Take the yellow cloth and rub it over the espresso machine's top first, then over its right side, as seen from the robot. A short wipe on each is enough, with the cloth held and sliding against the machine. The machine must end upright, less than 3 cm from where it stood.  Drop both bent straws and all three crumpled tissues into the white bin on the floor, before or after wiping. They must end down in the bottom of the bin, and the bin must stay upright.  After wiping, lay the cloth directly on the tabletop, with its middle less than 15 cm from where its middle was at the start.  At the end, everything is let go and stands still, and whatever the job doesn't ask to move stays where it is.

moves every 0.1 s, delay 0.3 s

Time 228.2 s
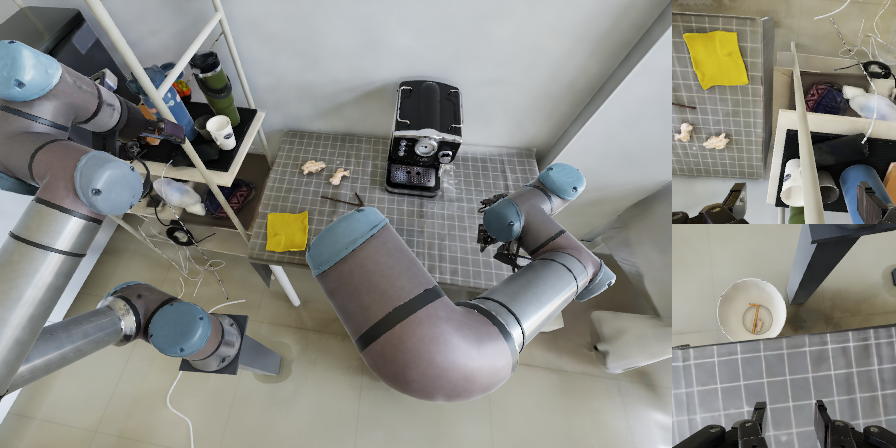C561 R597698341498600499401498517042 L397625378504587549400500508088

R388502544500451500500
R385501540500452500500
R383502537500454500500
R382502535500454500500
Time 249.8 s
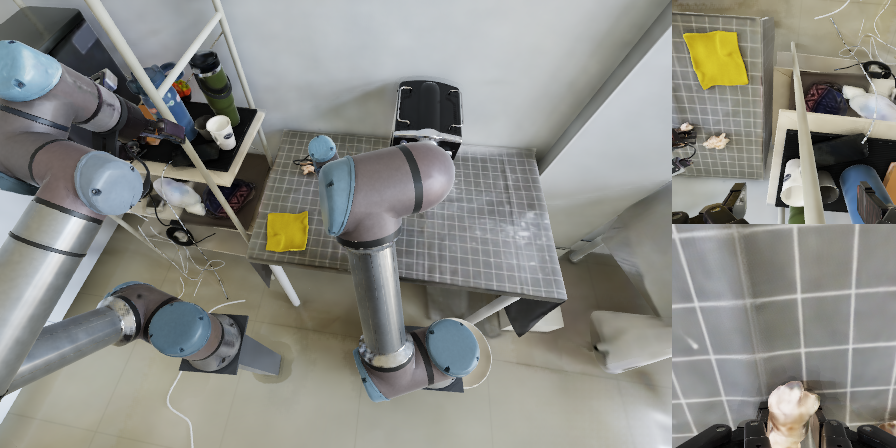C561 R491729430510591539403500525025 L397625378504587549400500508088

R500500500500500500475
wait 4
R499491498
R499482496
R498464492
R497447489
R496447489
R497451490
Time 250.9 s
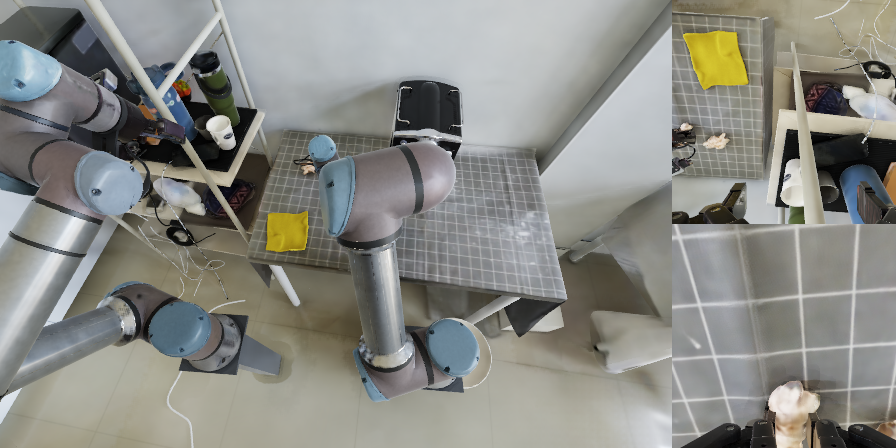C561 R492727429510591539403500525025 L397625378504587549400500508088

R498465493
R498477496
R498486498
R499492499
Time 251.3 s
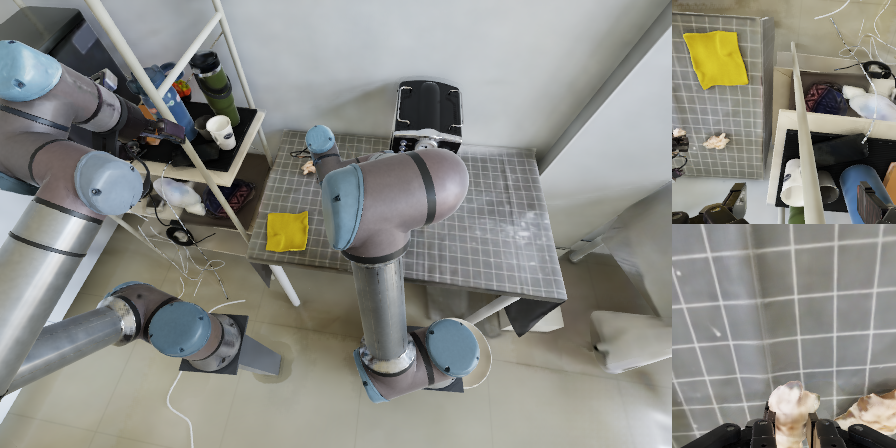C561 R491716427510591539403500525025 L397625378504587549400500508088

R499496500
hold
hold
hold
